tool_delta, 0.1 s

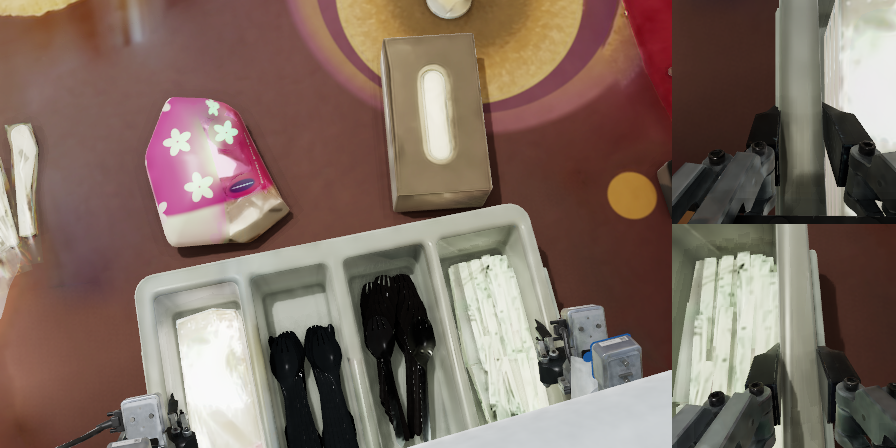R 263 1095 177, -13 80 58, 98 0 21, 21. L -212 1094 81, -12 80 58, 98 0 20, 23. Camera 1209, 0 96 27, 100 0 0

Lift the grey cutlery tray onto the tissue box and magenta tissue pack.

R506501498500500500479 L506499498500501500477
